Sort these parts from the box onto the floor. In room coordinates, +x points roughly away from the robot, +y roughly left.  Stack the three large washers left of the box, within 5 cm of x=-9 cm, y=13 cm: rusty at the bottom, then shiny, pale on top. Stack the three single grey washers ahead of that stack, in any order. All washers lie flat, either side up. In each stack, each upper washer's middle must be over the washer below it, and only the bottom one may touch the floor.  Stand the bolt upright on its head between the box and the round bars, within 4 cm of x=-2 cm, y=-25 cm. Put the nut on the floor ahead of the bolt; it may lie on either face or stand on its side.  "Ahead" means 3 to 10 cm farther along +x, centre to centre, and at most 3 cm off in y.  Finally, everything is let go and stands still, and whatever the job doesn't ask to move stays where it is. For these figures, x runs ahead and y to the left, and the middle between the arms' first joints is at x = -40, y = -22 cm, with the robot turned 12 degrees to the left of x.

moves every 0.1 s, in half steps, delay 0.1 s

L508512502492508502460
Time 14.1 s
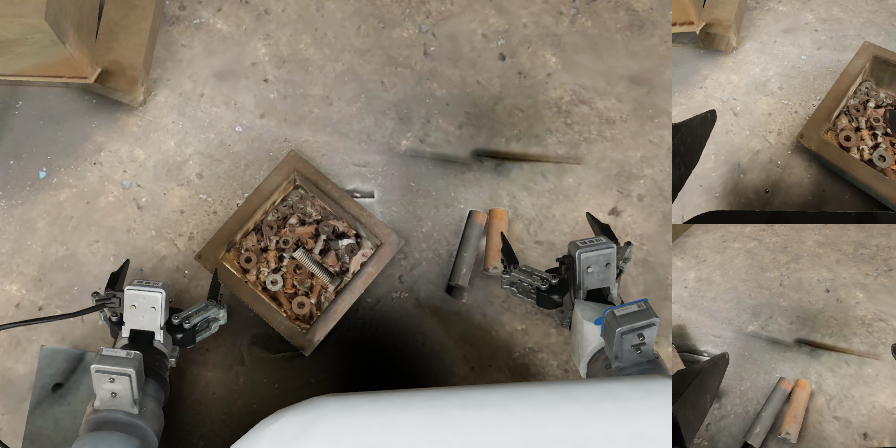C577 R557741307483558580598499522101e594668164 L450746295506561579600502491101e438667151

L518522507484514501460
L523522515482518503460
L527524518480522503460e439536555
L529528520478524505471e432538566
L529532518476524507484
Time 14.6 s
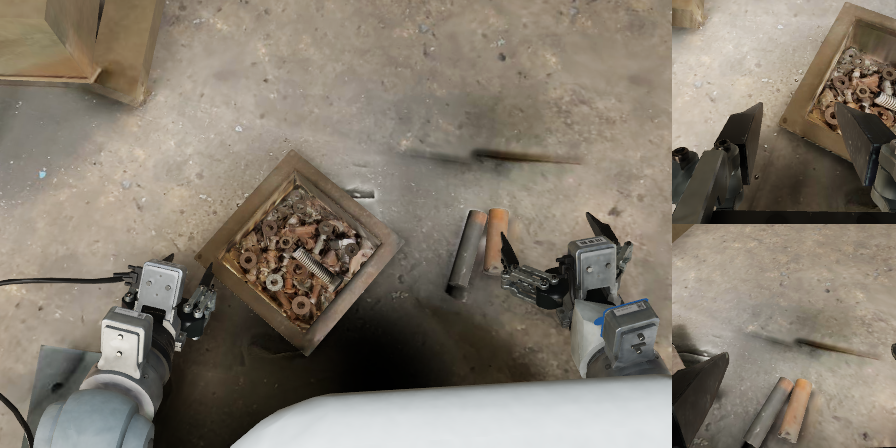C577 R557741307483558580598499522101e594668164 L455753296515574566597502477041e427672161

L531534518476524507495
L529534520476524507500
L523536515475526513500e295442723
L522542509475530517500e349436734
L517542513477530517500e414442718
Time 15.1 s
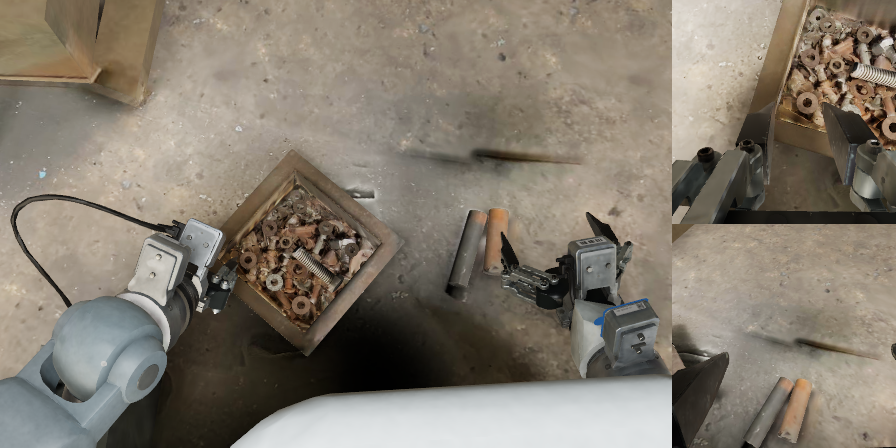C577 R557741307483558580598499522101e594668164 L463762298522588543590498457031e394671197

L515540517477528517500
L509538517483524517500
L501534518487518515500
L504526508490512507500
L497520510496508506500
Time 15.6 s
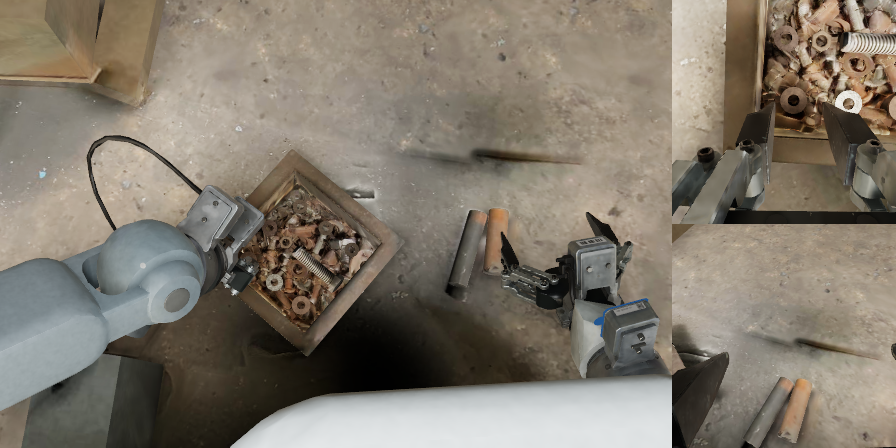C577 R557741307483558580598499522101e594668164 L468771300518596523580499440031e385660239

L498522502496506506500
L504520500496506504500e510490543
L502516504496504504500e508488540
L498516504
L498514504
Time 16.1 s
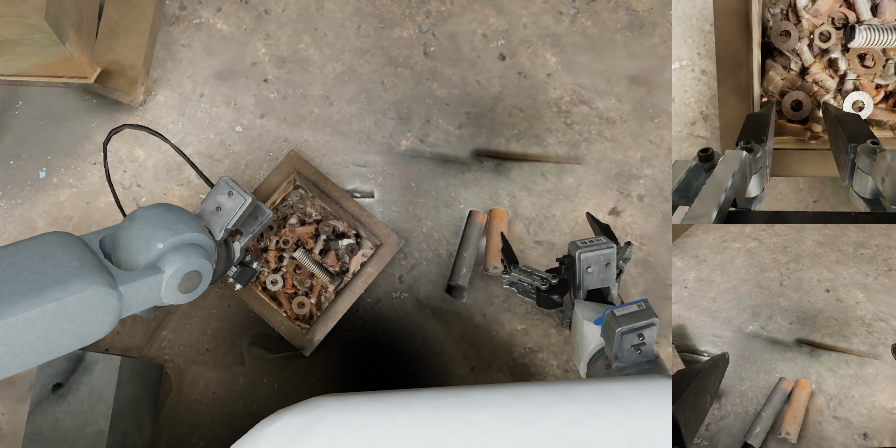C577 R557741307483558580598499522101e594668164 L468776301516597518577499437031e387658250

L498516500
L500512500e504482530
L502506498e502480530
L496500506
hold
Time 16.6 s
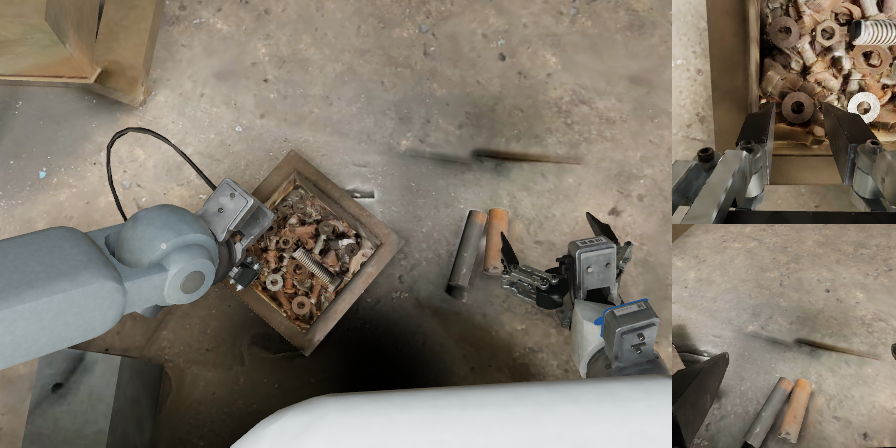C577 R557741307483558580598499522101e594668164 L468778301516597518577499437031e387656254

hold
hold
L498506498
L496510494
L494512492
L499512490e503482526
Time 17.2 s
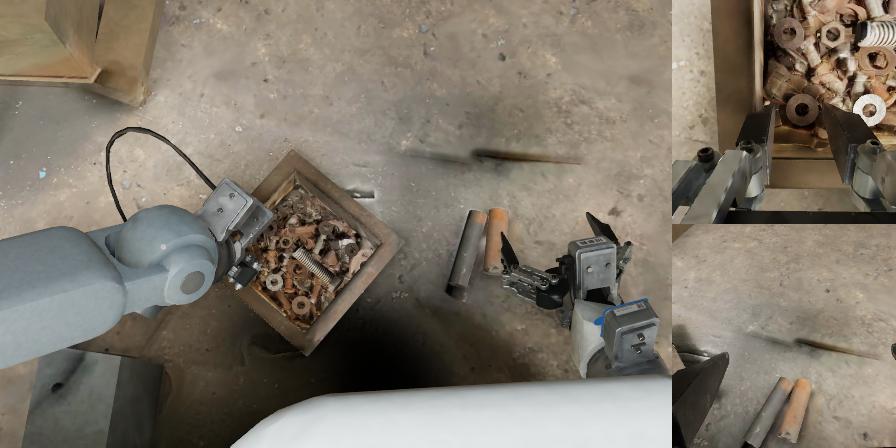C577 R557741307483558580598499522101e594668164 L467779301515597518577500437031e388656254

L498510494e506478534
L496506502
L496504502
L500504500
L502504500e507486524
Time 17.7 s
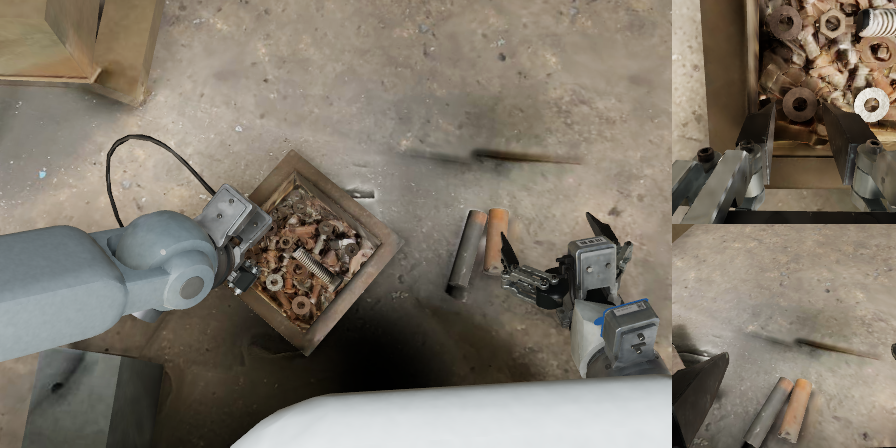C577 R557741307483558580598499522101e594668164 L467781300515597518577499437031e388653258

L500506500e508482531
L498506500
L500500500
hold
hold
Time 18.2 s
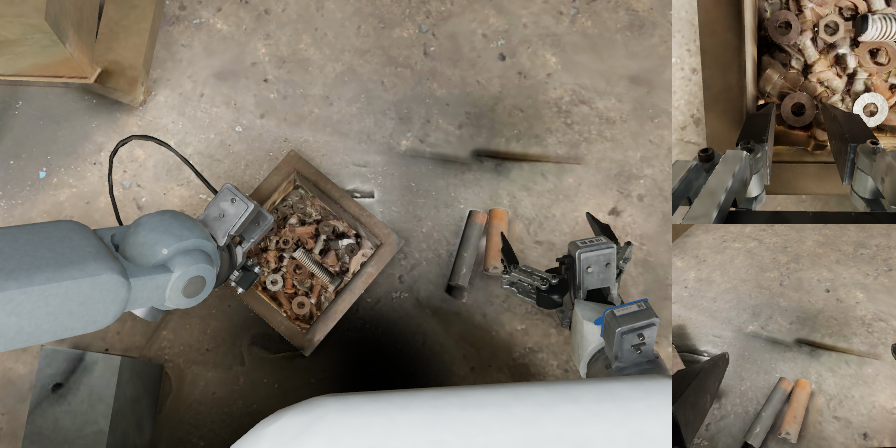C577 R557741307483558580598499522101e594668164 L468781300516597518577499437030e389651262

hold
L498502498
L496504498
L496504498500502500488
L496504498500502500488e502492508
L498502496500500500492e502492508
L500502494
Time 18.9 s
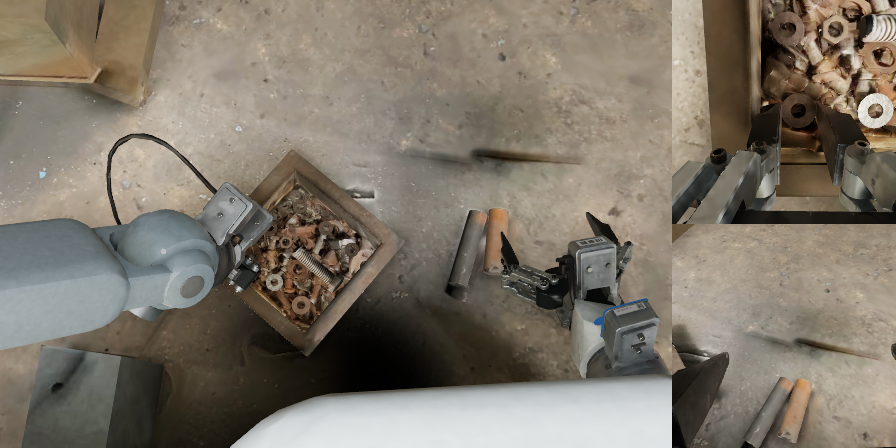C577 R557741307483558580598499522101e594668164 L467781301516597519577500436022e390651263

L500502494
L500502494
L500502494498500500506
L500502494
L500502494
L500502494
L500502494
L500502494
L500502496
L500502496
L500472496
L500440496
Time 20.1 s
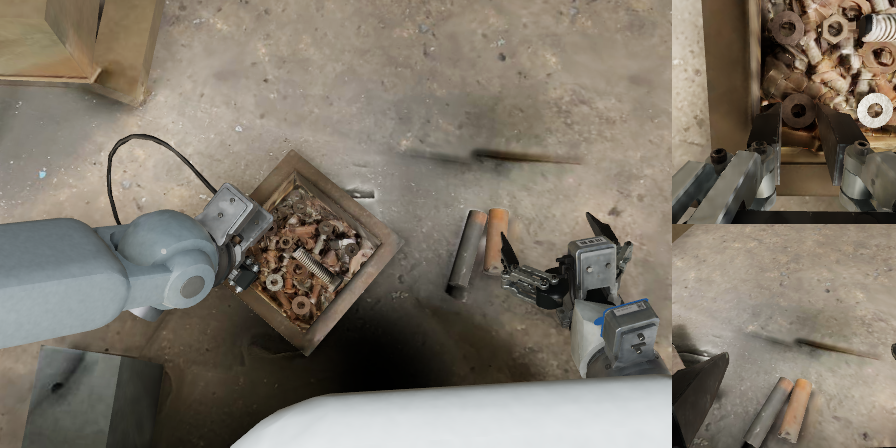C577 R557741307483558580598499522101e594668164 L467781300515597518577499436022e389649263

L473416523
L448408541
L407446559e461426472
L390482568e473440478
L391546558
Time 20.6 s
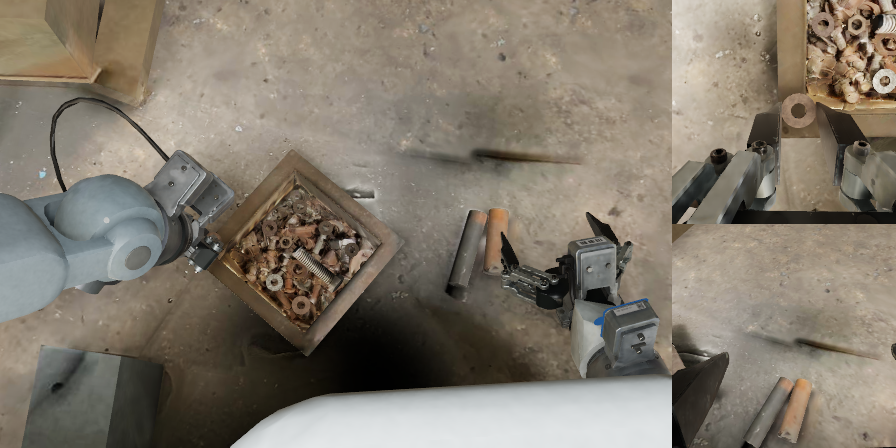C577 R557741307483558580598499522101e594668164 L455766305517597516576497435022e382638258

L411588549
L445608523
L459608516
L477584509
L482562507
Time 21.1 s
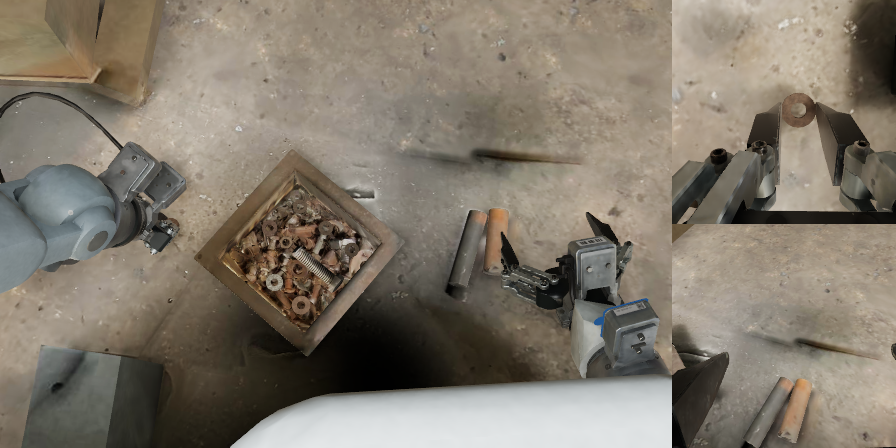C577 R557741307483558580598499522101e594668164 L440788313516597517577499436022e385642262

L489542509
L496530506
L498516506
L498510504
L500504506
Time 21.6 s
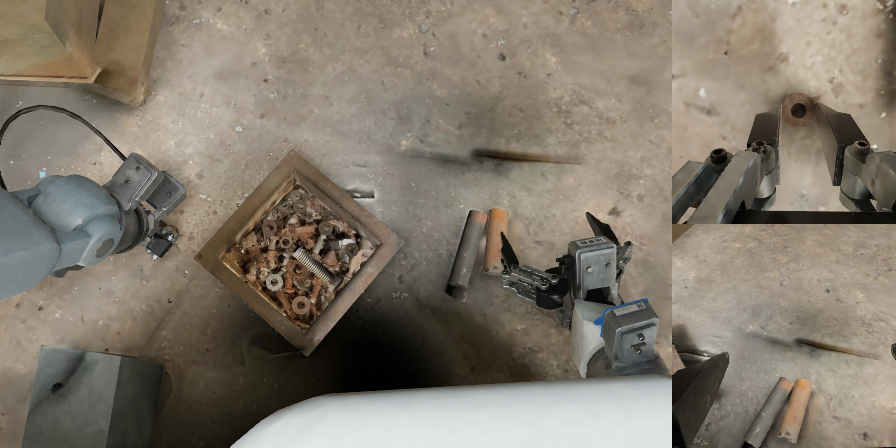C577 R557741307483558580598499522101e594668164 L438797313515597517577499436022e389648264

L500500506
L502498506502500500514
L502498506502500500510
L502498506502500498506
L504498504
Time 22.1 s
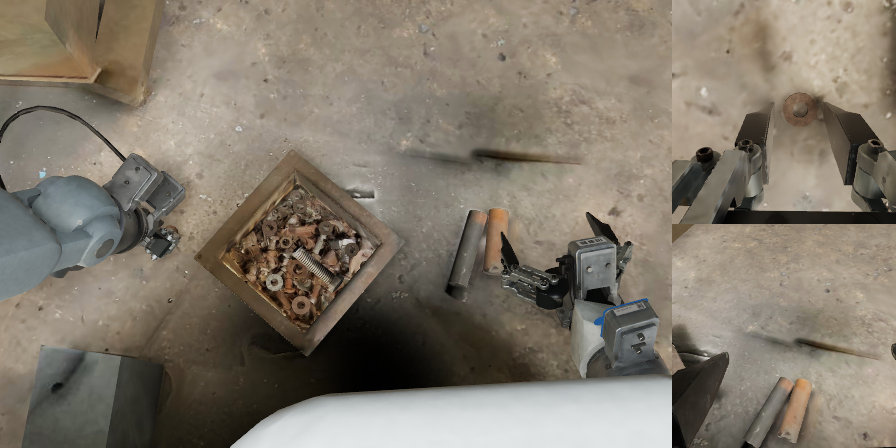C577 R557741307483558580598499522101e594668164 L438797313515597517577499436032e389648264

L502498504
L500498506
L500498506
L500498506
L500498506
L500498506
L500498504
L500498504
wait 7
L500482500
L500464500
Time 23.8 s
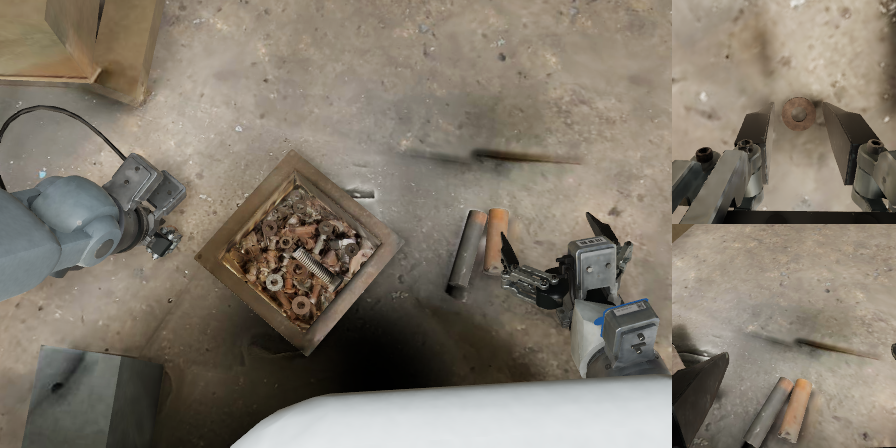C577 R557741307483558580598499522101e594668164 L438797313516597518577499436032e389647264

L506438500
L514422499
L533402492
L545390486
L582420468
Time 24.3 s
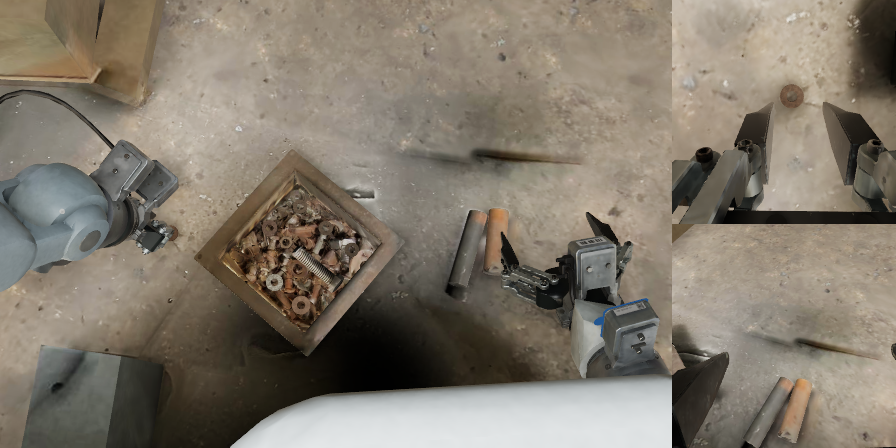C577 R557741307483558580598499522101e594668164 L439779312515597518578500437032e383639259

L607454452
L624482433
L624494433
L614502438
L603506442
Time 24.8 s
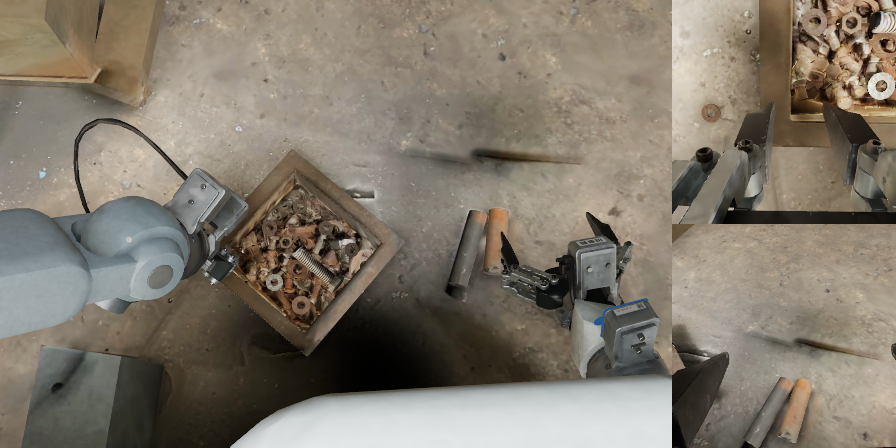C577 R557741307483558580598499522101e594668164 L464771300515597519578500437032e385642261

L570520460e540534540
L546532472e536524536
L511536489
L500534494
L498520496
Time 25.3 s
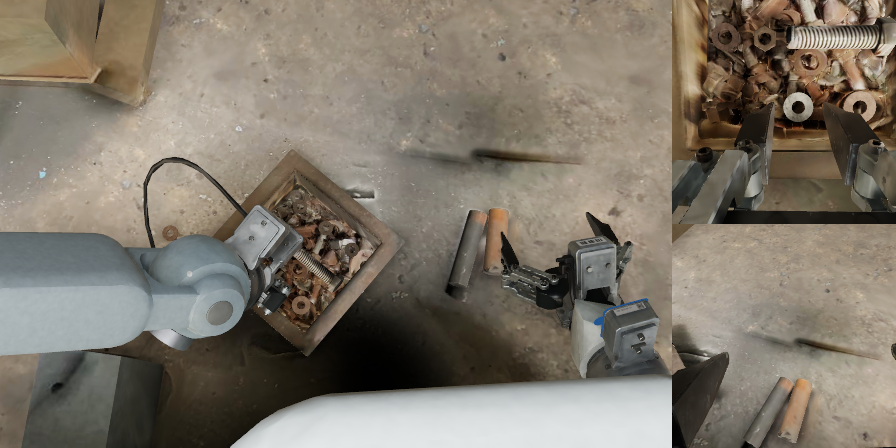C577 R557741307483558580598499522101e594668164 L477776294516597519577499437032e392649268

L500508496
L502502496
L502502496
L502502496
L502502496
L502500496
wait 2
L500510496
L500520494
L498520496
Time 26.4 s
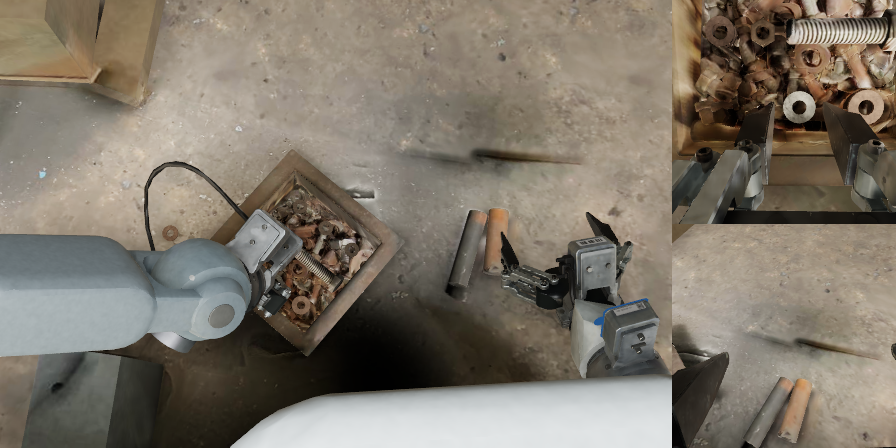C577 R557741307483558580598499522101e594668164 L477779293516597518577499436032e393650268

L498514498
L500506502e509498513
Le507496512
L498502498500500502487
L498502498498500502487
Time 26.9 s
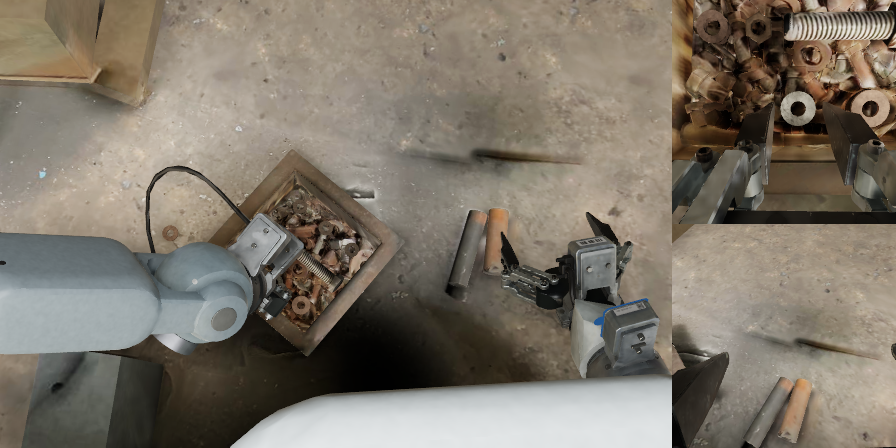C577 R557741307483558580598499522101e594668164 L477781293516597519577500436030e395651270

L500502498498500500491
L500500498
hold
hold
L498500498500500502506
hold
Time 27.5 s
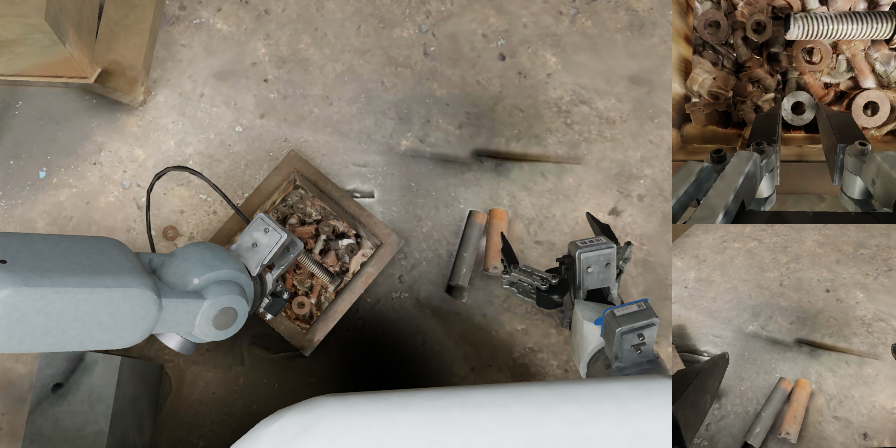C577 R557741307483558580598499522101e594668164 L477782293516597518577499437022e395651270

hold
hold
hold
hold
L500470500
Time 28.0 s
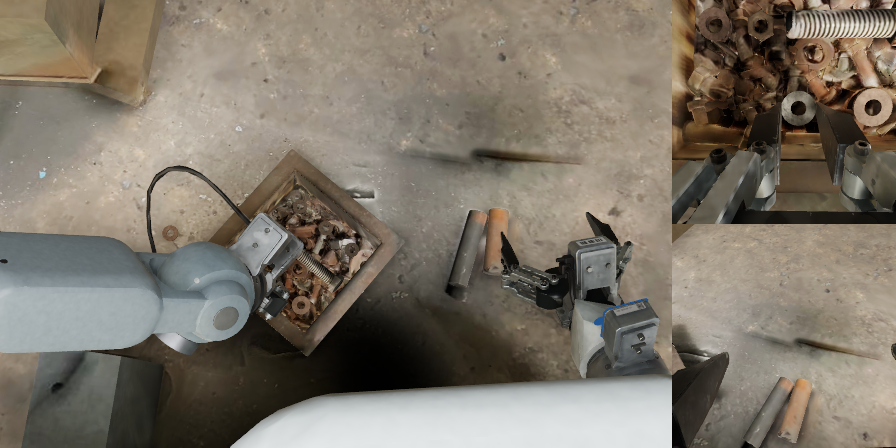C577 R557741307483558580598499522101e594668164 L476782293515597518577500437022e394650270

L500438500
L470422528
L443420551
L406452575
L395480582
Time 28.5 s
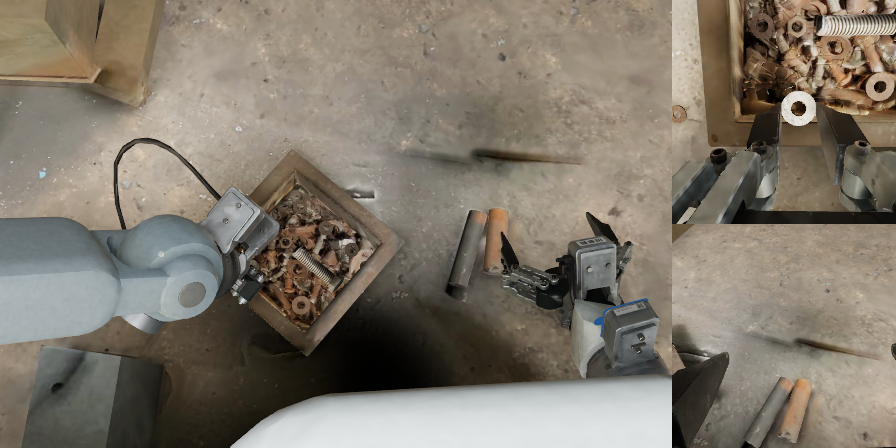C577 R557741307483558580598499522101e594668164 L468768297515597517577499436022e387640266

L377512583
L377528581e490468495
L409568559e513504519
L438602543
L469602514
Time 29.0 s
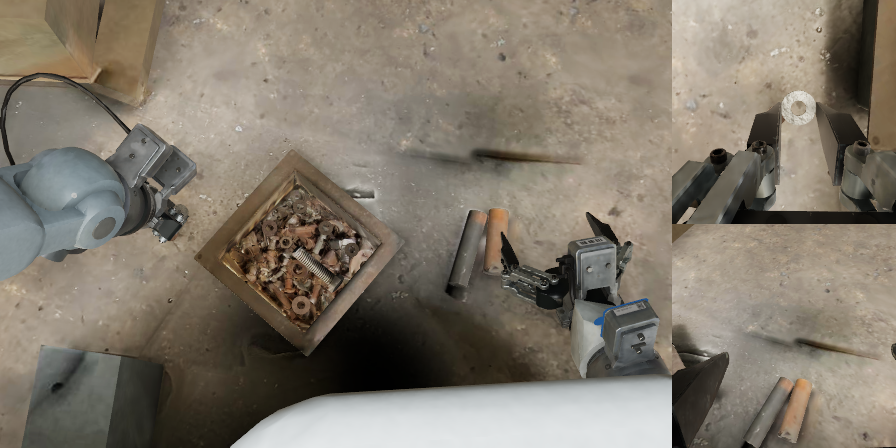C577 R557741307483558580598499522101e594668164 L445776315516597519577500436022e384634264

L469582508
L479556509
L486542507
L492520506
L496506502
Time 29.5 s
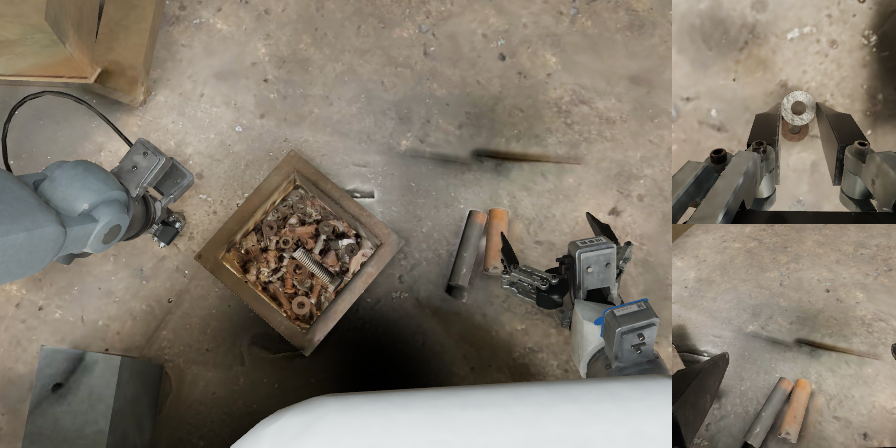C577 R557741307483558580598499522101e594668164 L441792316515597518577500437022e390643269

hold
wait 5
L487510487
L475518473
L475520473
L487516485
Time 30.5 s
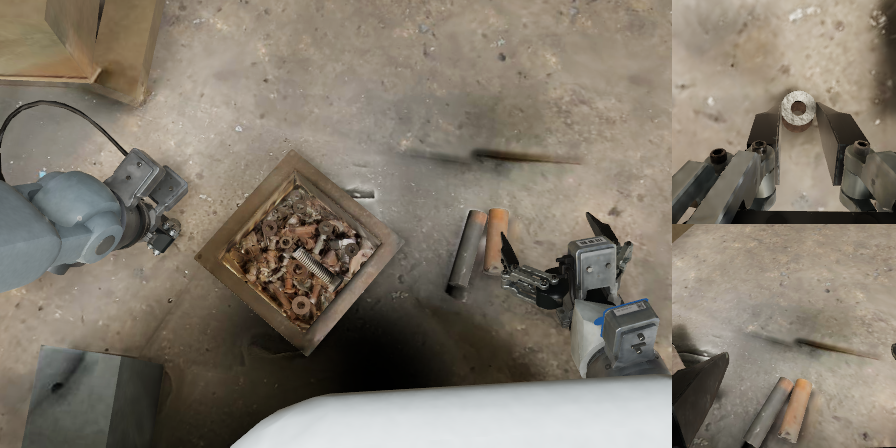C577 R557741307483558580598499522101e594668164 L438795313515597518577500436022e390644268

L498508500
L502506500
L502504502
hold
L502500502500500498514
